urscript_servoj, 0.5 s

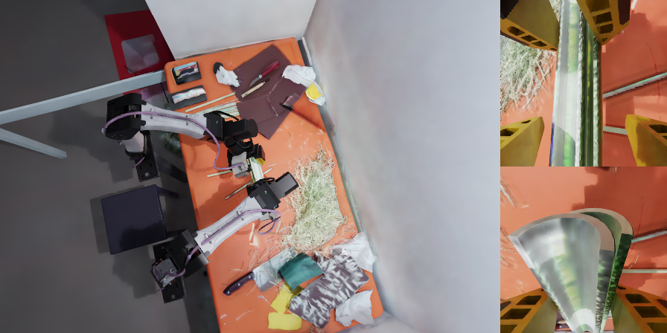R joints 20 124 107 -67 -15 113, 404 -37 97, 1 28 -96, -100 4 0, 41. L joints -13 103 66 -22 31 73, 395 51 99, 32 -60 -73, -92 -4 -38, 72. Camera 340 -128 1067, 5 18 -98, 96 -27 0
servoj([0.3511, 2.1594, 1.8655, -1.1610, -0.2653, 1.9772]) # right
rq_move(144) # right
servoj([-0.2296, 1.7951, 1.1590, -0.3797, 0.5387, 1.2767]) # left
rq_move(61) # left

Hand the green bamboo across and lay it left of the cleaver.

servoj([0.3247, 1.9844, 1.5779, -1.0696, -0.2921, 1.9134]) # right
rq_move(255) # right
servoj([-0.1506, 1.6105, 1.1504, -0.6228, 0.4695, 1.2497]) # left
rq_move(59) # left
